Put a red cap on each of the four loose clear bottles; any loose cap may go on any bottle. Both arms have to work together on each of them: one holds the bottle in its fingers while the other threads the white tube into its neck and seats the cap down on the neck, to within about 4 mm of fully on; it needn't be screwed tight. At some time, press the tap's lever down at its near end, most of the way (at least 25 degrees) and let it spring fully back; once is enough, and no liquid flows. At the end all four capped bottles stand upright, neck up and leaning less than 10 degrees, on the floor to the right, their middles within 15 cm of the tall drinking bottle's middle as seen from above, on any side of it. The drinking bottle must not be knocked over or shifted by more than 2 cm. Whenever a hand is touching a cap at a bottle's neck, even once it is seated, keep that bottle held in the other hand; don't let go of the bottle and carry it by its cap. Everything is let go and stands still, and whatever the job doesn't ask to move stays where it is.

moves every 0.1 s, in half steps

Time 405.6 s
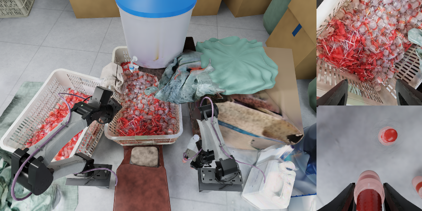C559 R563804317475597503556512582030 L455700361526582552565445553052

R488548557546472519490 L512450575559508513500
R485550539533478513490 L512446575561510513500
R482558527523482510490 L514440577563510515500
R485548515515486509490 L518436579568514519500
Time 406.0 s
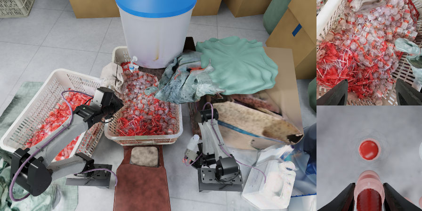C559 R563814324471594517550500586029 L455698368523572565573442538052

R488524499505490508490 L522430581572514521500
R487502493500490506490 L524424580574514520500
R487498493500492506490 L526422576574514520500
R490498495500494506490 L530416574574516520500
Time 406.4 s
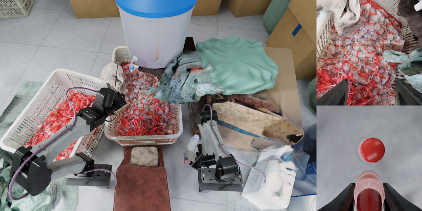C559 R563816324471594517549500587029 L457693375523557579582445516052

R490498495500494506490 L534416572572516521500
R492500495500494506490 L535412565572516523500
R494500494500496504490 L537408559572514523500
R496502494 L538404553574514520500
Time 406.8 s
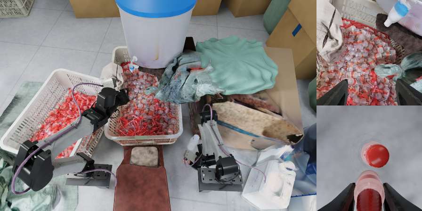C559 R561816323468593517547500588029 L462688382525540588589455495052

R498502494 L536402547574512520500
L535400539574510520500
L533398534574510520500
L532394528576508518500
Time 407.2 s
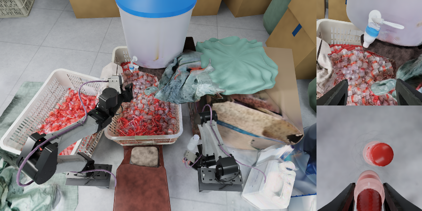C559 R561816323468593517546500589029 L466681387529521593593470478052

L528394524576506518500
L527396518576504518500
L525398514571504517500
L519408507561502511500
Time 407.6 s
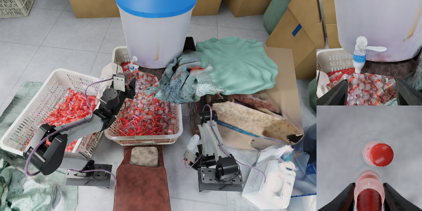C559 R561816323468593517546500589029 L470674392531502595595490469052

L515420509548502504500
L515430509538500499500
L515440513532502496500
L513438515530502494500
